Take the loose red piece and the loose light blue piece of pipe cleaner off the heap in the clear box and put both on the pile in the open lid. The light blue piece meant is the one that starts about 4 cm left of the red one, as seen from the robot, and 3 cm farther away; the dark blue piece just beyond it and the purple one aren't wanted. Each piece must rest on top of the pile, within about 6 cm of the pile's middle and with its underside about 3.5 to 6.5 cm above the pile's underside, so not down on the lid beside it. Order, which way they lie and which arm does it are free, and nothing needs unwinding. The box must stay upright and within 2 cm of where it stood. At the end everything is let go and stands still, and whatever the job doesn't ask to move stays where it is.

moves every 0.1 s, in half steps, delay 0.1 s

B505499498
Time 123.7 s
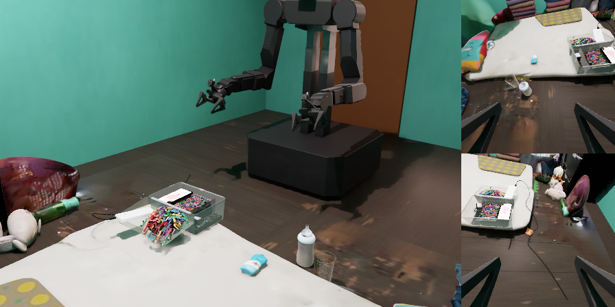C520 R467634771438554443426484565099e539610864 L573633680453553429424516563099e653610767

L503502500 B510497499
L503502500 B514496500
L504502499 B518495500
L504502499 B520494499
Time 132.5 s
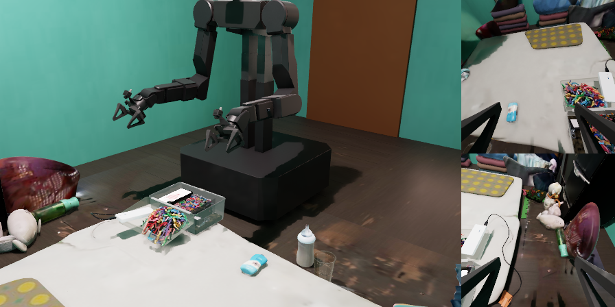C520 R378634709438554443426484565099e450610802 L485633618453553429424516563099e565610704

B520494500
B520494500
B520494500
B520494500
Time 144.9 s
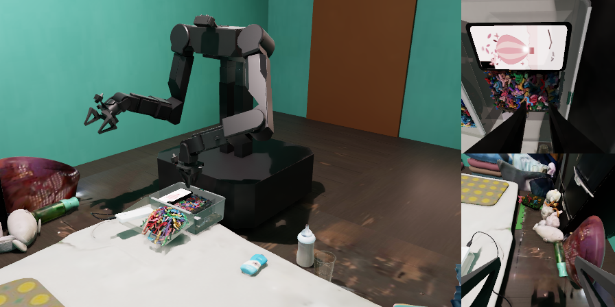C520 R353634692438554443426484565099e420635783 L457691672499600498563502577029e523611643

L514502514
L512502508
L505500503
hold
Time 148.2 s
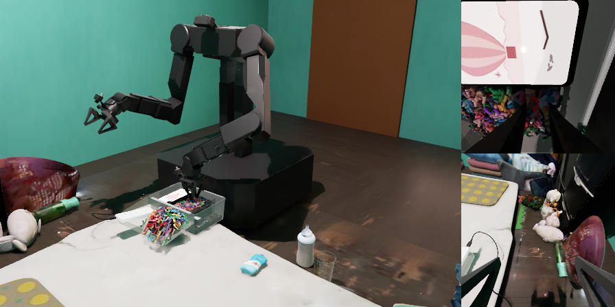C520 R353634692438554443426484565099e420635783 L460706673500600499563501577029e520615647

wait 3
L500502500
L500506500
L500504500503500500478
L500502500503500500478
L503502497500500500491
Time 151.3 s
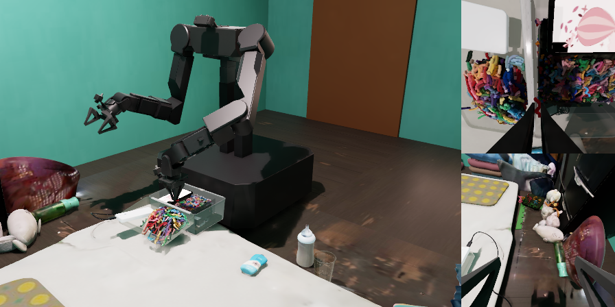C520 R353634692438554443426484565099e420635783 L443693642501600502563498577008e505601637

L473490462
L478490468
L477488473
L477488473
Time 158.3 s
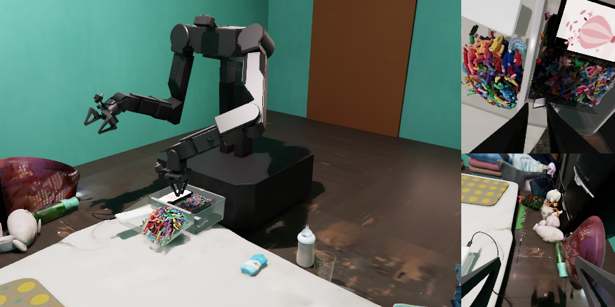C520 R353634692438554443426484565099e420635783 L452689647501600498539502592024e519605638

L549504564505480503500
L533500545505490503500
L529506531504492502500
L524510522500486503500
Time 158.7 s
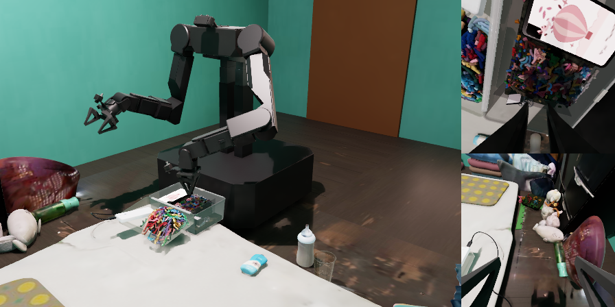C520 R353634691438554443426484565099e420635783 L458691656500600500529500596024e528610642

L532516528500488500500
L533514530503492497500
L522508520503494500500
L516502513501494502500
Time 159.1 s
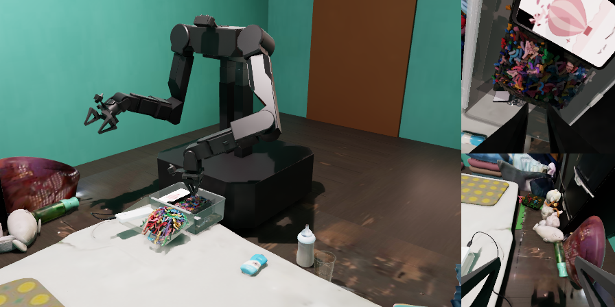C520 R353634691438554443426484565099e420635783 L462694660501600500521500598024e531613645

L518506509
L513508510501496502500
L514510507501494502500
L514512507500494500500
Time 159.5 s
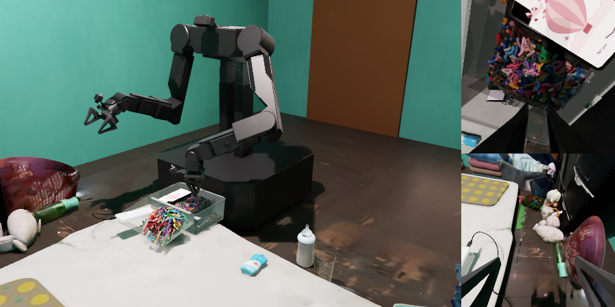C520 R353634691438554443426484565099e420635783 L463696661500600500519500598024e533614646

L512510505
L508504506
L508502501
L508502501
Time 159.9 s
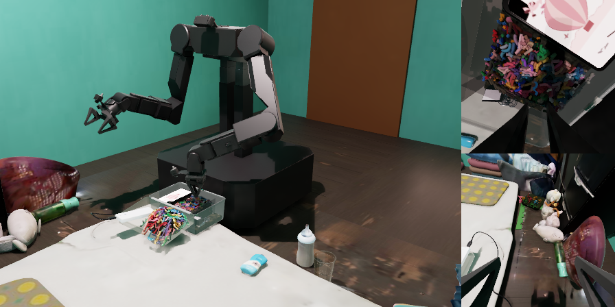C520 R353634691438554443426484565099e420635783 L464697662500600500517500599024e534615647

L507502502
L507502502
L507500502
L504500502
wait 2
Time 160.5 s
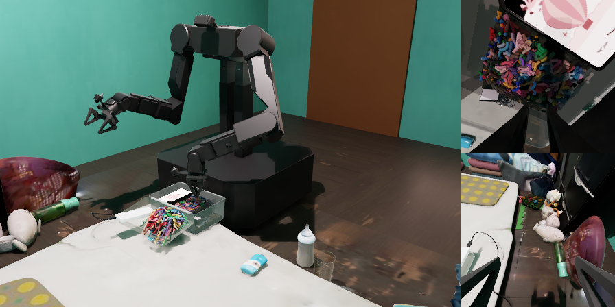C520 R353634691438554443426484565099e420635783 L465697662500600500517500599024e534615647

hold
hold
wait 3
L500508497
L502518496
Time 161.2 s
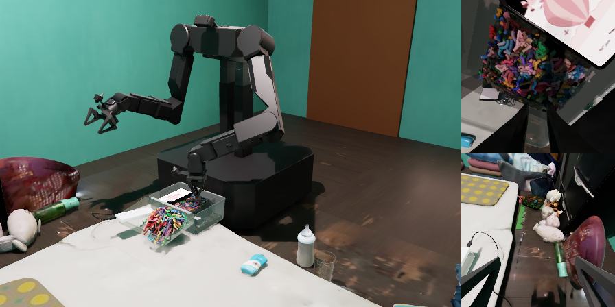C520 R353634691438554443426484565099e420635783 L464697662499600500516500599024e534615647

L502528496
L502532499
L498528504
L492520512
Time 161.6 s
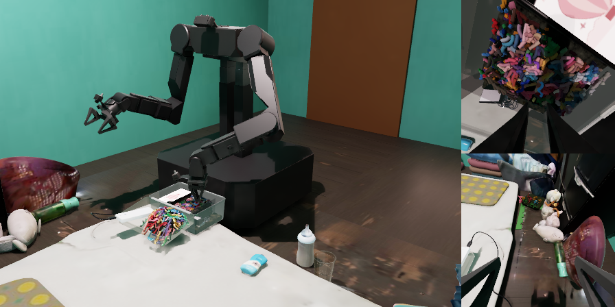C520 R353634691438554443426484565099e420635783 L466702659499600499515501599024e533615647

L490518513
L492520512
L491520511
L493514511
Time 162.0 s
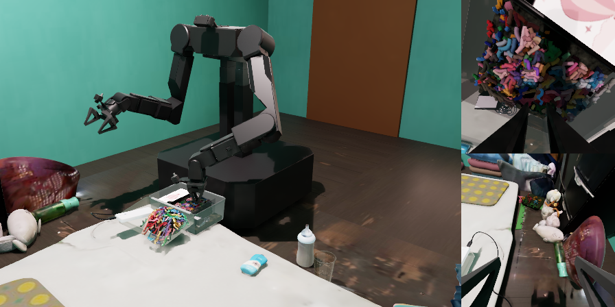C520 R353634691438554443426484565099e420635783 L465705660499600499515501599024e532616648

L492510509
L491510508
L491508511
L491504511
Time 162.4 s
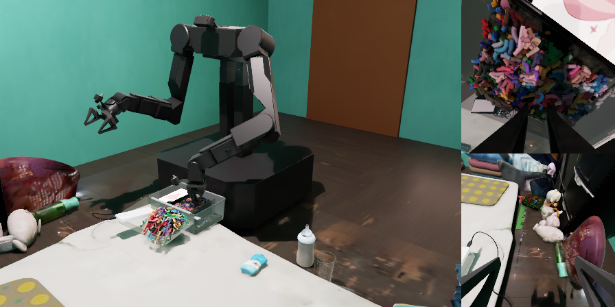C520 R353634691438554443426484565099e420635783 L464706660500600499515501599024e531617649

L492502509
L494502508
L492502509
L494502505
L496500501
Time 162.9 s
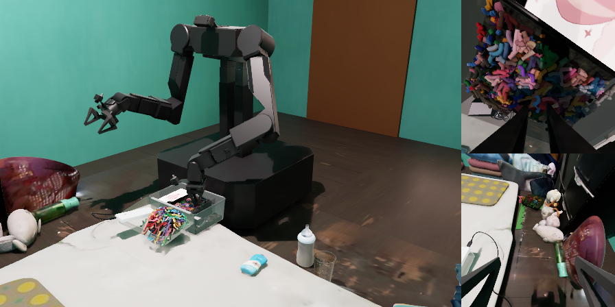C520 R353634691438554443426484565099e420635783 L463706661500600500516500599024e530617649

hold
L497498497
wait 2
L500500500
L498502501
L498502501502498499483
L498502501502498499483
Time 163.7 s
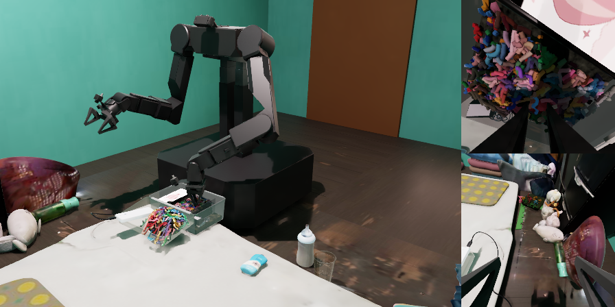C520 R353634691438554443426484565099e420635783 L464707661500600500516500599019e529617649

L498502501500500500494
L497500503
hold
hold
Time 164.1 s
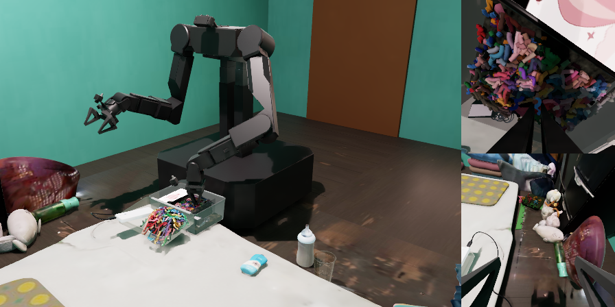C520 R353634691438554443426484565099e420635783 L463707661500600499515501599008e529617649

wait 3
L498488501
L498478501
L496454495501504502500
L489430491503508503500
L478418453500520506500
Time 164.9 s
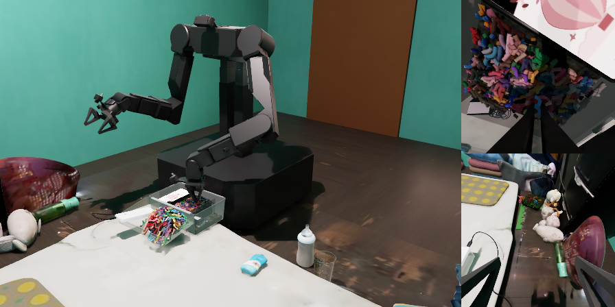C520 R353634691438554443426484565099e420635783 L464702664503600502519498598008e529615647

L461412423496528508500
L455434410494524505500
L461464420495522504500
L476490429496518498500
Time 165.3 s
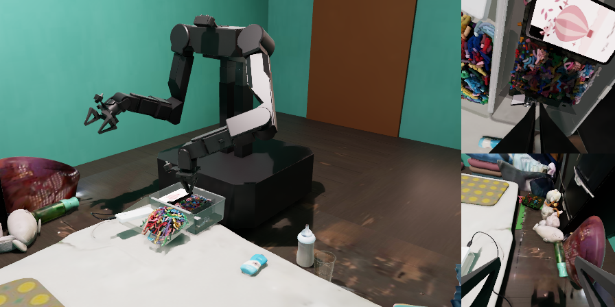C520 R353634691438554443426484565099e420635783 L456690652499600501537499593005e527608640

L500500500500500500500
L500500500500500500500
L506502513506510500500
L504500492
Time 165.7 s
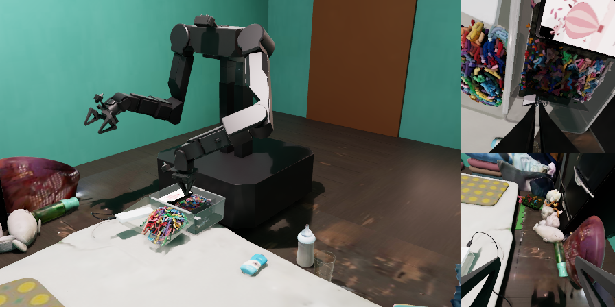C520 R353634691438554443426484565099e420635783 L455690649501600502544498590005e523605638

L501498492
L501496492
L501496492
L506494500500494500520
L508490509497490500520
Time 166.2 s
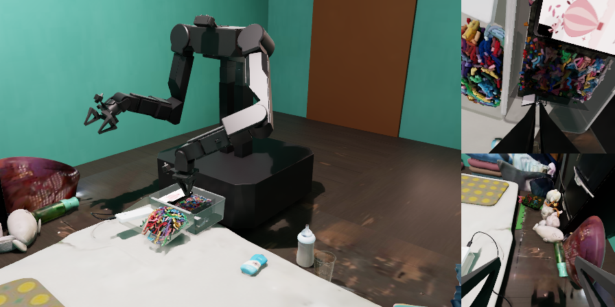C520 R353634691438554443426484565099e420635783 L455690648501600501543499590009e524606638

L517498538498482501511
L525506560503478503500
L531512555506488500500
L521512537503490500500
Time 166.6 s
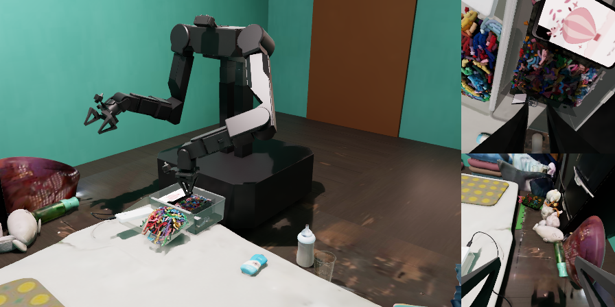C520 R353634692438554443426484565099e420635783 L457691655500600500530500595024e527609641

L513508521498486501500
L513512528500488503500
L516514534501492502500
L512508527503492500500
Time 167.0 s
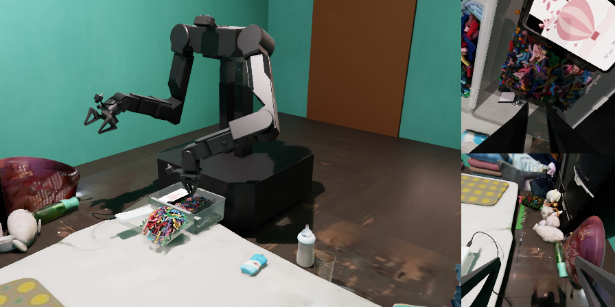C520 R353634692438554443426484565099e420635783 L460694658501600499521501598024e530612644

L503502519501494502500
L500502518501496502500
L501506523503496503500
L499508524503494503500
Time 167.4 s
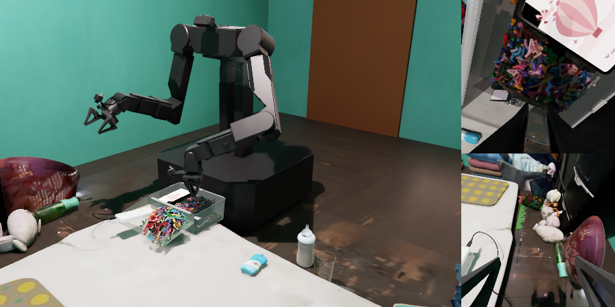C520 R353634692438554443426484565099e420635783 L462696659501600498515502599024e531614646

L503508521
L499502517
L499500511
L499500508
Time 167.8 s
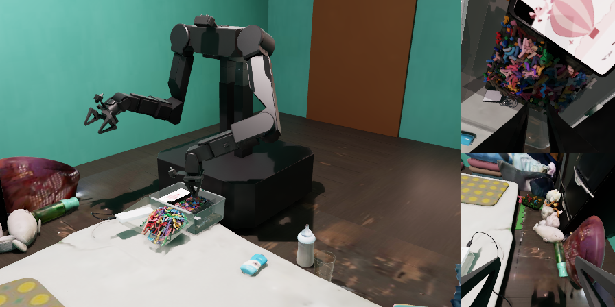C520 R353634692438554443426484565099e420635783 L462697661501600499513501599024e532615647

L499498508
L499498508
L499498508
L499498508
L498498507
L497498503
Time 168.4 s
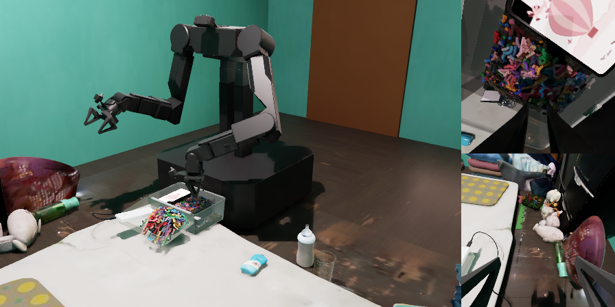C520 R353634692438554443426484565099e420635783 L463698662501600499513501599024e532616648

L497498503
hold
hold
hold
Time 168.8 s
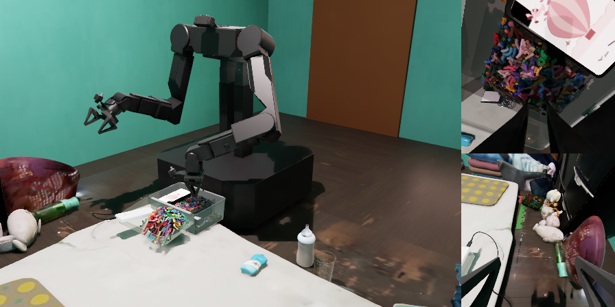C520 R353634692438554443426484565099e420635783 L462697662501600499513501599024e532616648

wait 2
L501508504
L501518507
L502528509
L507530502
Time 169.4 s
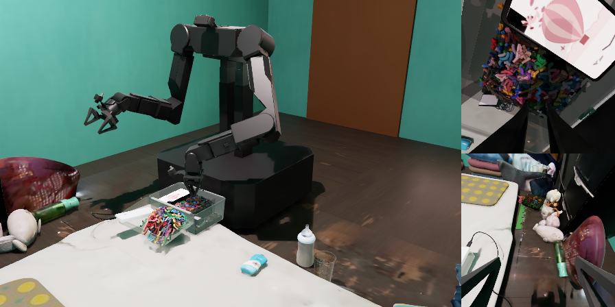C520 R353634692438554443426484565099e420635783 L460699665498600500514500599024e531617649

L513530494
L516526494
L513524497
L512524498
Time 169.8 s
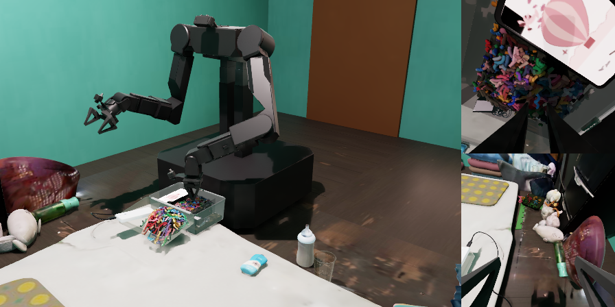C520 R353634692438554443426484565099e420635783 L460702664498600500513501599024e530618650

L512526498
L515520495
L515518495
L512518495
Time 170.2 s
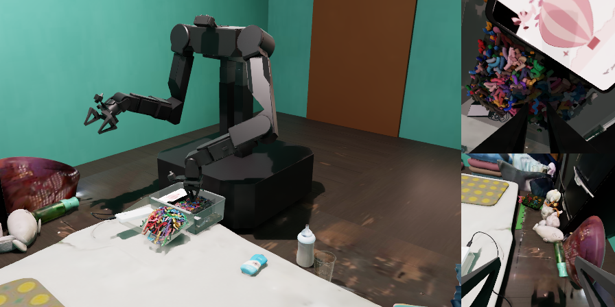C520 R353634692438554443426484565099e420635783 L460704665498600500513501599024e529619650

L512516495
L512512495
L512510495
L512508495
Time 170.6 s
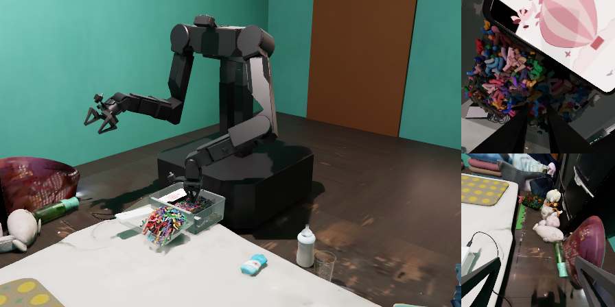C520 R353634692438554443426484565099e420635783 L461705664499600500513501599024e529619651

L507506496
L503502497
L503502497
hold
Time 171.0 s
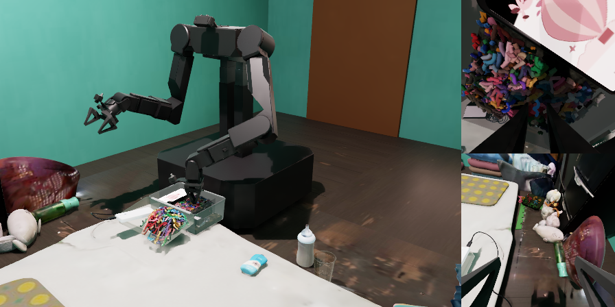C520 R353634692438554443426484565099e420635783 L462706664500600499513501599024e529619651

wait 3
L500502500
L500506500
L500504500500498500483
L498502501500498500483
L498500501500500500493
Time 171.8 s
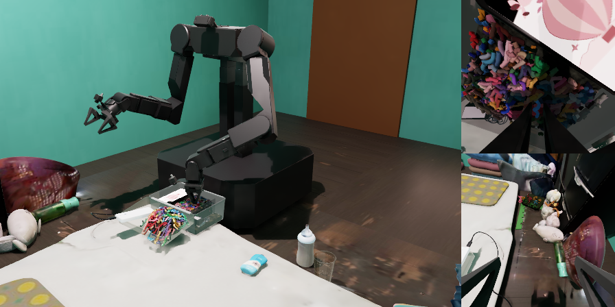C520 R353634692438554443426484565099e420635783 L462707664500600499512501599005e528619651

hold
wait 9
L500490500
L500480500
L498452494501504502500
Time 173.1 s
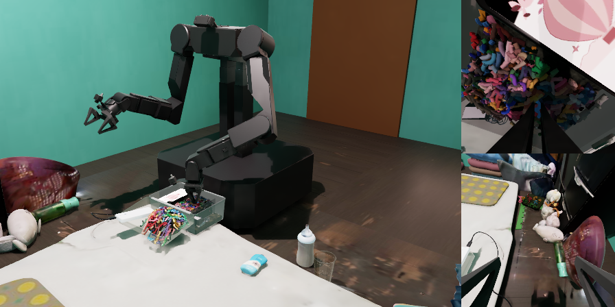C520 R353634692438554443426484565099e420635783 L462707664501600499513501599008e528619651

L491430489501510504500
L478418453500520506500
L460410419498528507500
L449430399492526506500
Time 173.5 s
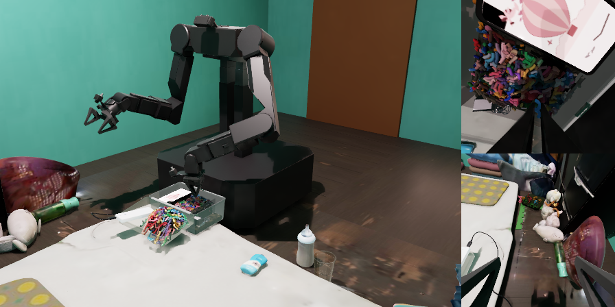C520 R353634691438554443426484565099e420635783 L461697664502600503525497597008e529615647

L456458408494524505500
L474486423497518500500
L474496420497516497500
L464496420497518500500
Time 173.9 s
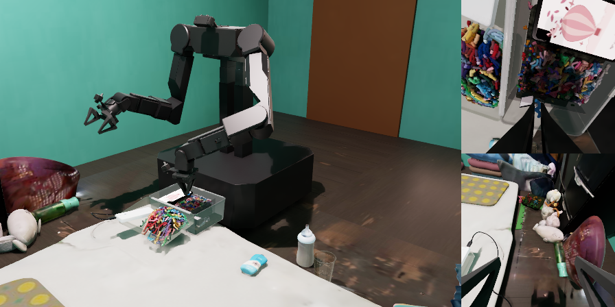C520 R353634691438554443426484565099e420635783 L454690649500600501544499590008e522606638

L461494420494516500500
L479494439494508500500
L484498448494506500500
L488502455497510500500
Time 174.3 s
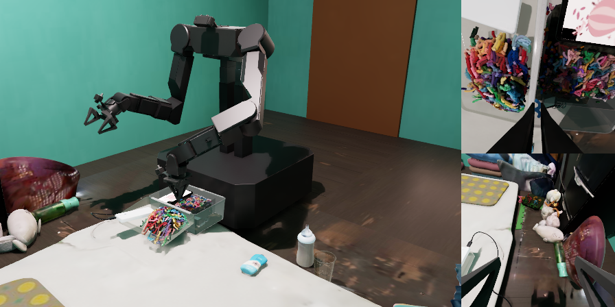C520 R353634691438554443426484565099e420635783 L449691639500600501554499584008e513601636

L480498454497506500500
L480492454496504501500
L485492460494504500500
L490492464494504500500
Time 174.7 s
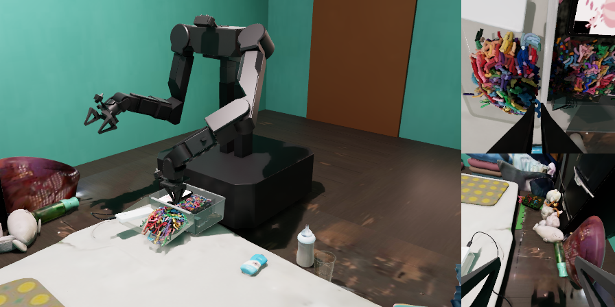C520 R353634691438554443426484565099e420635783 L446693634501600501560499580008e507599636

L487492469
L487492469498502501500
L487494469498504501500
L487492469496504501500
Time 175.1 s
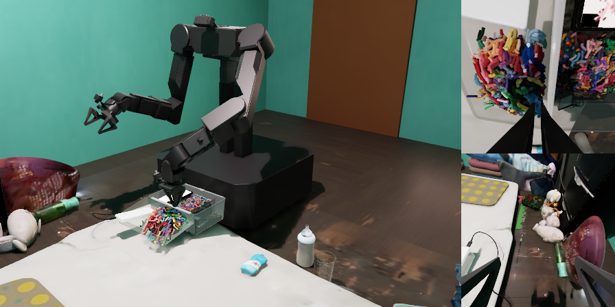C520 R353634691438554443426484565099e420635783 L445694631500600502562498578008e503598636

L489488475
L492488481
L493488482
L491486484
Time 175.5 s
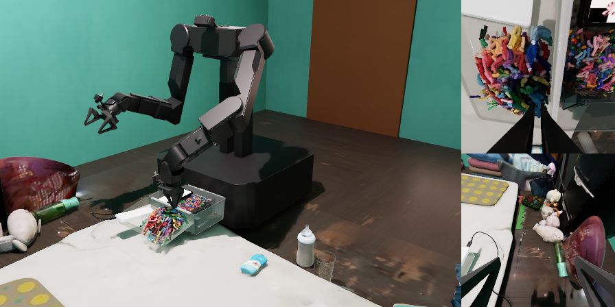C520 R353634691438554443426484565099e420635783 L445695630501600501563499577008e501597636

L493486485
L490486485
L492488488
L499494493
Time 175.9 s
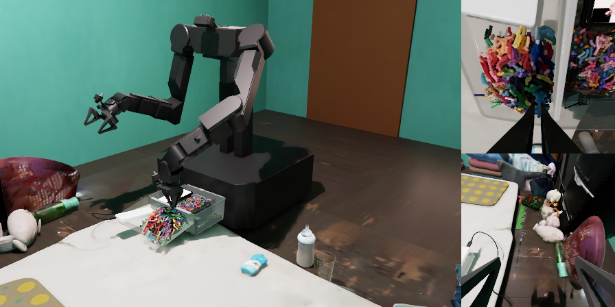C520 R353634691438554443426484565099e420635783 L444693629500600500563500577008e501596636

hold
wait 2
L500508500
L497516500
L502522496
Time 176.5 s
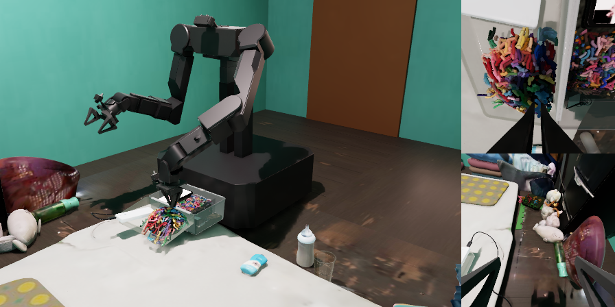C520 R353634691438554443426484565099e420635783 L444694628499600500563500577008e500596636

L498522501
L500522503
L501518502
L504516502
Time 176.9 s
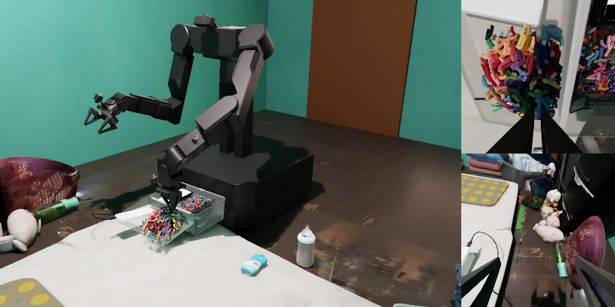C520 R353634691438554443426484565099e420635783 L443697628499600500563501577008e497597637

L503518503
L504518505
L504514505500498497500
L504512505
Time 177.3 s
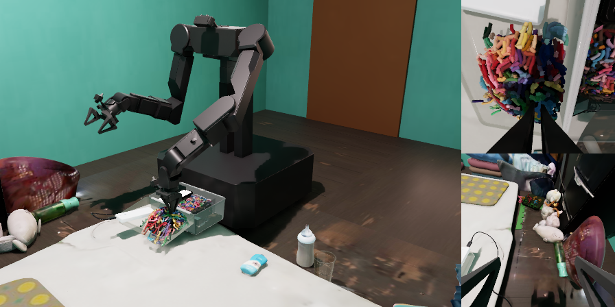C520 R353634691438554443426484565099e420635783 L443699627500600500563501577008e495597638

L504510505
L502508506
L504508507
L504508507
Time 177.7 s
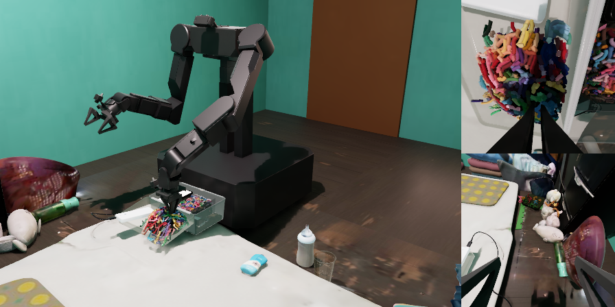C520 R353634691438554443426484565099e420635783 L443699627500600499563501578008e494597639

L504506507
L505506506
L505506506
L504504505
hold
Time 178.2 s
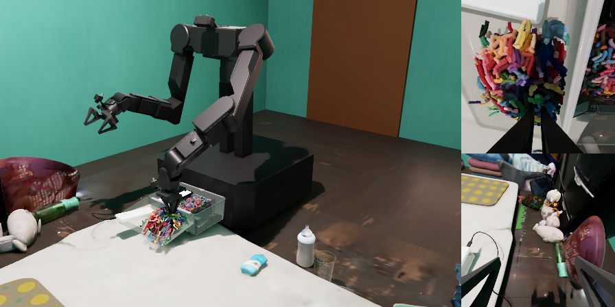C520 R353634691438554443426484565099e420635783 L443700628500600500563500578008e494598639

hold
hold
L499500498500500500513
L500500500500500500513
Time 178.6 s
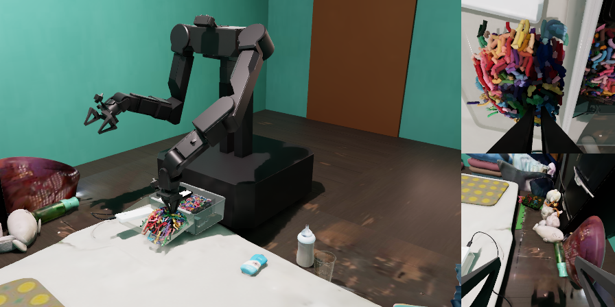C520 R353634691438554443426484565099e420635783 L443700628500600500563500578012e494598639

L500498500499500498508
hold
L497498503
hold
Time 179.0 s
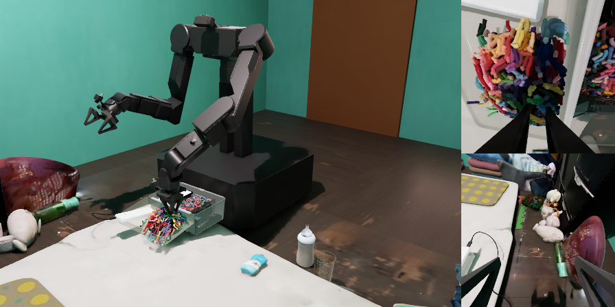C520 R353634691438554443426484565099e420635783 L443700627501600499563500578019e494598639

L498498501500500500517
L498498501500500500517
L498500501501500502509
L499500498
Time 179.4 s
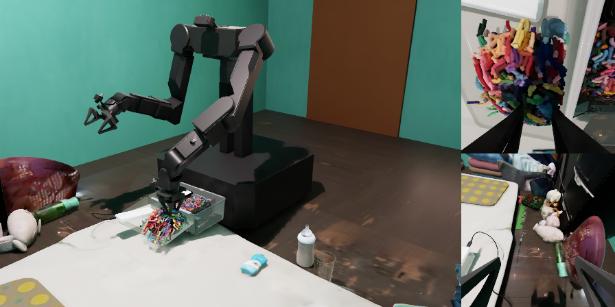C520 R353634691438554443426484565099e420635783 L443700628501600499563500578035e494598639

hold
hold
L499496498
L497492497
L497486497
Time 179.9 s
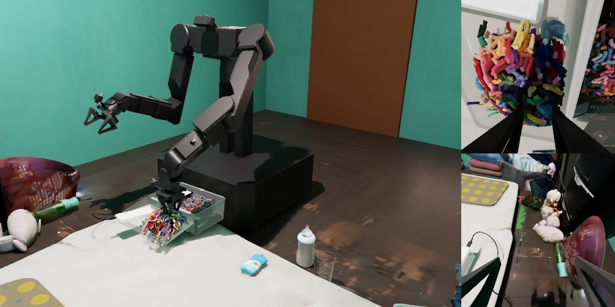C520 R353634691438554443426484565099e420635783 L443700628500600500563500578035e494598639

L497480497
L496466498
L501454492
L504436486500500503515
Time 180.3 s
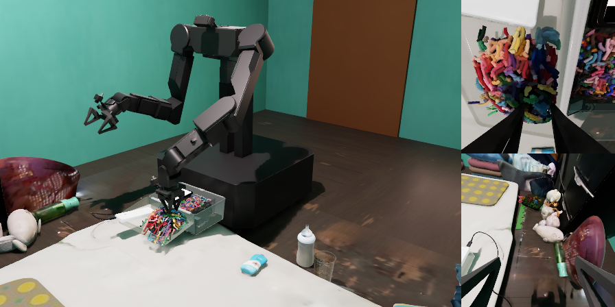C520 R353634692438554443426484565099e420635783 L444697629502600500563498578035e498597637

L500422484500500506515
L493408480499502508508
L497402479498502507500
L496420480498502507500
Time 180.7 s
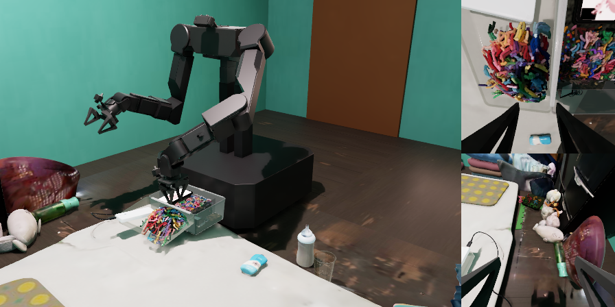C520 R353634692438554443426484565099e420635783 L446683628503600500562498578049e506593632

L494442484498502507500
L494466490
L492478491
L495484488
